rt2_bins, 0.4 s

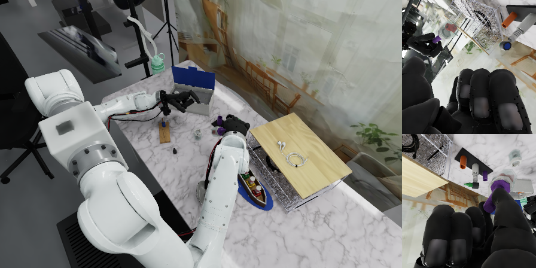R 453 -70 273, -1 67 -74, -96 -21 -17, 13, tips 8 -129 190, 20 -144 183, 11 -119 114, 15 -111 103, 21 -115 96. L 429 141 241, -3 -99 -10, 98 -4 17, 60, tips -48 119 204, -38 186 204, -11 118 119, -7 114 105, 2 117 92. Camera 42 -428 964, 37 47 -80, 79 -61 0

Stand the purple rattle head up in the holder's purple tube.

0 123 144 119 184 133 127 255 128 128 128 128 128 128 128 128 128 128 128 128 128 128 128 128 128 128 128 128 128 81 128 128 128 128 128 128 128 128 128 128 128 128 128 128 128
